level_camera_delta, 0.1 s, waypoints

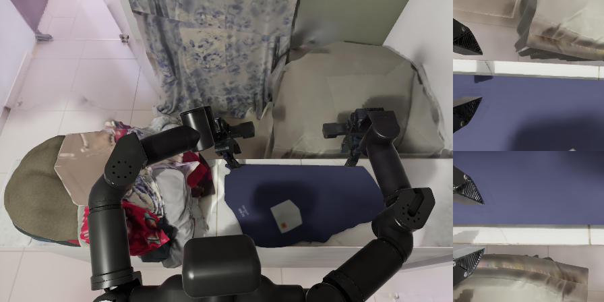R 450 1052 489, 4 99 -13, 1 13 99, 58. L 31 1056 491, 38 93 -4, 0 -4 -100, 57. Camera 1103, -1 89 45, 100 1 0

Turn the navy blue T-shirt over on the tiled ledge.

R501461504501501500502 L496462500500500499503
